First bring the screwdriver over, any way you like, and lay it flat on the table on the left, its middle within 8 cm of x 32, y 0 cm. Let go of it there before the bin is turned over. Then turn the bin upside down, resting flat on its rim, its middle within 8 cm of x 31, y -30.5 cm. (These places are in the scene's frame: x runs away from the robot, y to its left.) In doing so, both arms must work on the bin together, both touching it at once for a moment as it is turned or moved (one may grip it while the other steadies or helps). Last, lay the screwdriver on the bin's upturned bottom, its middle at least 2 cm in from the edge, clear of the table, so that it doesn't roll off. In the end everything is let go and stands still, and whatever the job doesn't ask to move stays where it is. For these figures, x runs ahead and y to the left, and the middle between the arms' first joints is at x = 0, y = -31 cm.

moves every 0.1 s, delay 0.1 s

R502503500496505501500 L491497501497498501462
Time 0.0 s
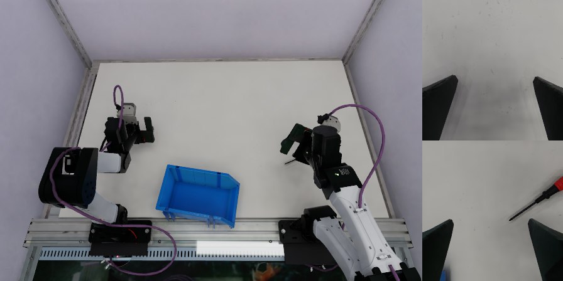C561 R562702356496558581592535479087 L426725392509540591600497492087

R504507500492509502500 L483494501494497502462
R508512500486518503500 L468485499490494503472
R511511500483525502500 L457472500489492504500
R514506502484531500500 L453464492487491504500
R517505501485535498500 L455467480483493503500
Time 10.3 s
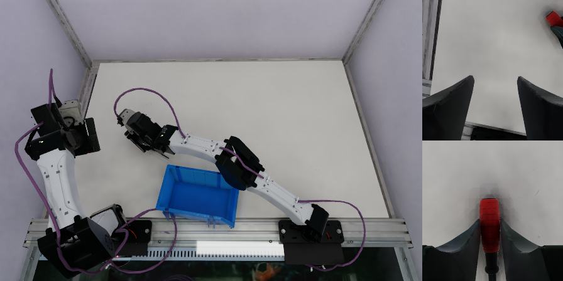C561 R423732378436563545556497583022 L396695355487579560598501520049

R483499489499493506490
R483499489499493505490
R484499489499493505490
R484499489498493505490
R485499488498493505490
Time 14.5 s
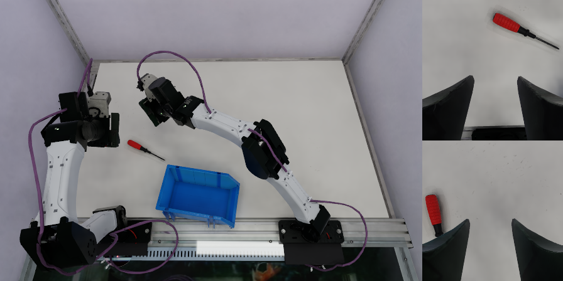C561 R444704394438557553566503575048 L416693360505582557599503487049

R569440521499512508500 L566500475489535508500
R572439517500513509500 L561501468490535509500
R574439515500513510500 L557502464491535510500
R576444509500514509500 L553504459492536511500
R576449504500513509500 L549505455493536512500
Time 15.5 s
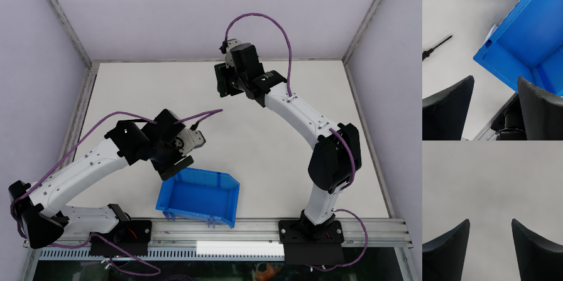C561 R508681402461559571591511541048 L465695333529592525542511410049

R574475473501515508500 L517512442501536513500
R572482467500515508500 L510512444503534513500
R571488463500516509500 L504512447504532512500
R567495457500517509500 L496512459504525512500
R563500454500517509500 L491512470503519511500
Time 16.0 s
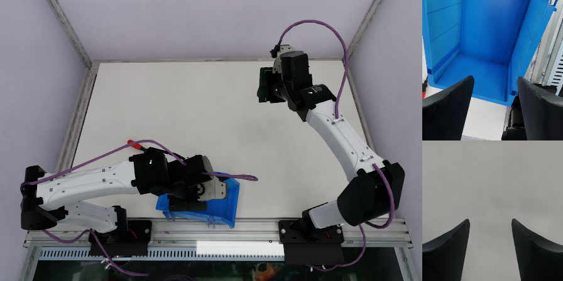C561 R543677388478560577598517515048 L476698308530595513493516401049

R558506450501518509500 L487510485503511510500
R555512448501518508500 L485509494502506509500
R547518449500518508500 L485508498502503508500
R541521451500517508500 L485508499502503508500
R528519463501513508500 L486508499501503508500
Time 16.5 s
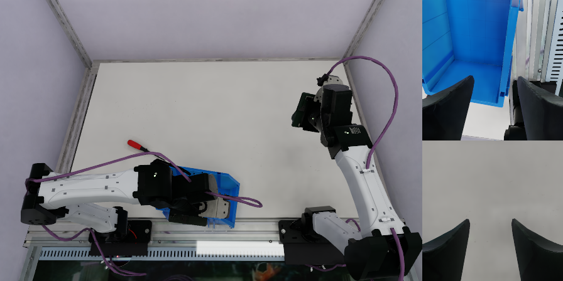C561 R565682368495560580597522490048 L476698305529595512486517402049

R518517472501510507500 L486508498501503508500
R506508487502504505500 L487507498501503507500
R498502497502501504500 L491504499501502504500
R496497503503499503500 L495501500
R496496504503499503500
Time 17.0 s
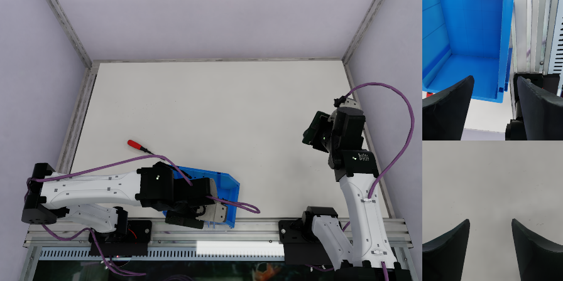C561 R572688358502561579594525478048 L473701305522597513482517403049

R496497504503498503500
R495497505503498503500
R496497505503499503500
R498495505503499502500
R499495505503500501500
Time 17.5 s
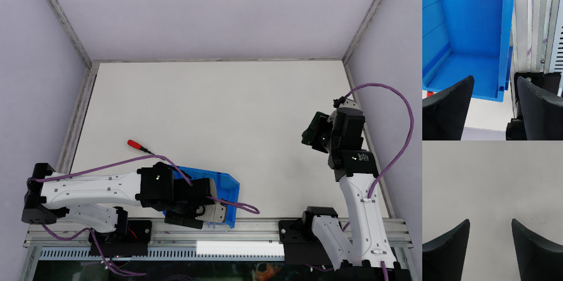C561 R571688358500561579594527479048 L472701305522597513482517403049

R500495504
R500496503
R500498502
hold
hold
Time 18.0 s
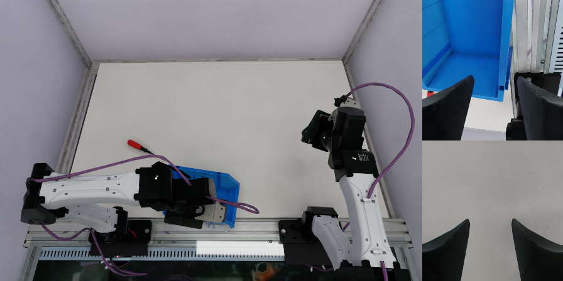C561 R571687359500559581594529479048 L472700305523597513482517403049

hold
hold
L507514498
L512527496501501499500
L514542498
L516549500
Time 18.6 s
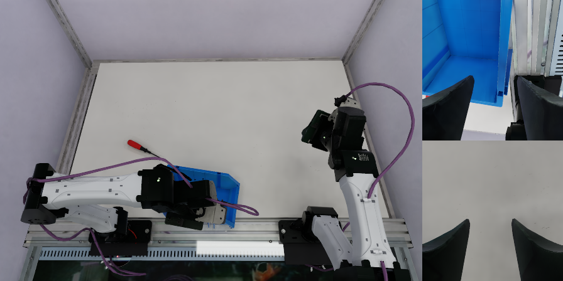C561 R571687359500559581594529480048 L472705304522597513481517403049

L516543502501499497500
L517533503501499495500
L516518502501499495500
L514508502501499495500
L511503501500499497500
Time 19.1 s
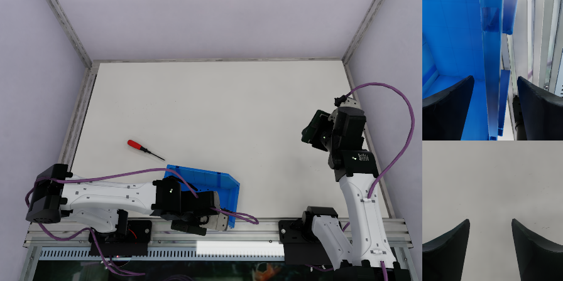C561 R571687359500559581594529480048 L474718304522597513480518404049

L507502501
L504503501
L503503500
L502503500
hold
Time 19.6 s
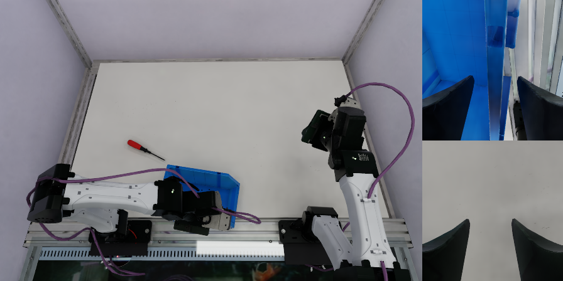C561 R571687359500559581594529480048 L476719304524596514480518404049

hold
hold
hold
hold
R500500499500500500494 L500500500500500500460
R500499499500500500494 L499500500500500500460
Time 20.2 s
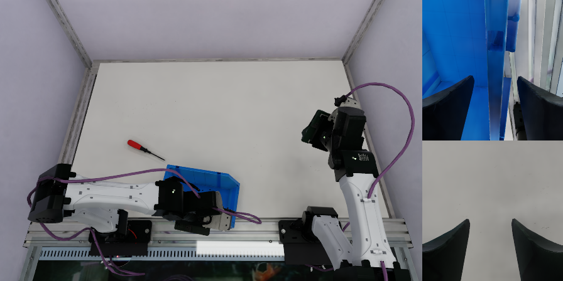C561 R571687359500559581594529479048 L477719304524596514480519404044

R500500499500500500495 L500500500500500500463
L500500500500500500491
L499500500500500500494
L499500500500500500494
L499500500500500500494
L500486500
L500471500
L501446500
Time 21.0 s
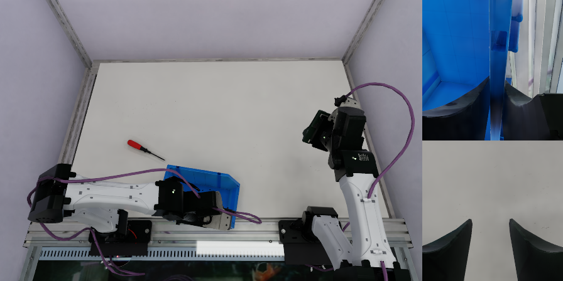C561 R571687359500559581594529479043 L476719304524596513481518404008

L503423501
L513412507500502494494
L515413513498504493494
L525442531498509488494
L535469547499513482494
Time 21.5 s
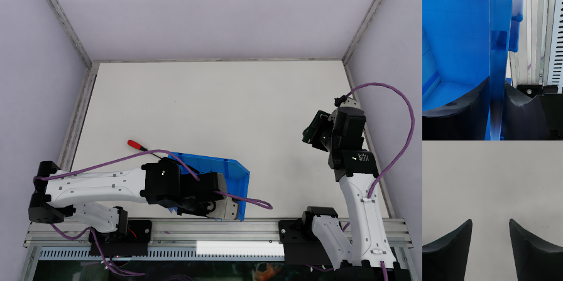C561 R571687359500559581594529479043 L483692306532594511482518403008

L541493561504518476494
L550499567509522469494
L552496572517525465494
L552486576524526461494
L545472579531526460494
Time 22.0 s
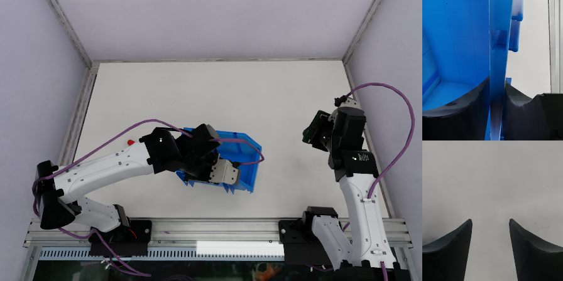C561 R571687359500559581594529479043 L490696329550586507476522406008

L539462581537525460494
R490495504503501506500 L528452578542524462494
R479490508506502512500 L520445574547522464494
R462482512510502522500 L511439568550521468494
R450474516513503530500 L504433563554520470494
